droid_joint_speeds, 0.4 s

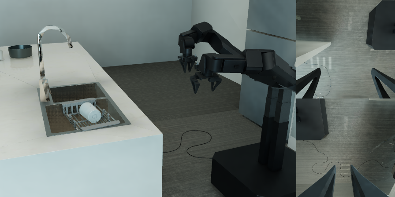R joints -132 38 128 -81 -118 58 81, 549 -217 134, 0 7 -100, 100 -1 0, 29. L joints 118 -21 -126 44 134 -74 -89, 663 170 142, 1 -18 -98, -100 -1 0, 99. Torso joints 213. Base. Camera 1566 1601 706, -36 -87 -34, -92 38 0

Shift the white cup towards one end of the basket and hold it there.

[0.03, 0.02, -0.02, -0.04, 0.07, -0.03, -0.04, 0.70, 0.00, 0.02, 0.00, 0.00, 0.00, 0.02, 0.00, 0.01, -0.011, 0.000, 0.000, 0.000]
